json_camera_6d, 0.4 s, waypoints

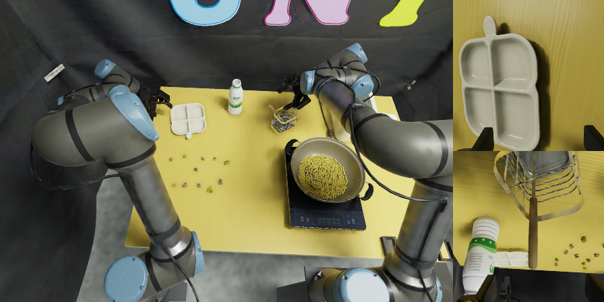R 219 -202 1050, -74 44 51, 17 86 -49, 87. L -278 -177 1160, 49 37 79, -86 35 37, 87. Camera 986, 2 -50 -87
{"right": {"position": [0.219, -0.202, 1.050], "rotation": [0.652, 0.275, 0.707, 0.169, 0.856, -0.488], "gripper": 0.087}, "left": {"position": [-0.278, -0.177, 1.160], "rotation": [0.135, 0.860, -0.492, -0.863, 0.346, 0.369], "gripper": 0.087}}

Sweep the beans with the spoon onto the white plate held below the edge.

{"right": {"position": [0.193, -0.188, 1.074], "rotation": [0.658, 0.300, 0.691, 0.124, 0.862, -0.492], "gripper": 0.031}, "left": {"position": [-0.261, -0.163, 1.191], "rotation": [0.153, 0.858, -0.491, -0.860, 0.360, 0.361], "gripper": 0.022}}
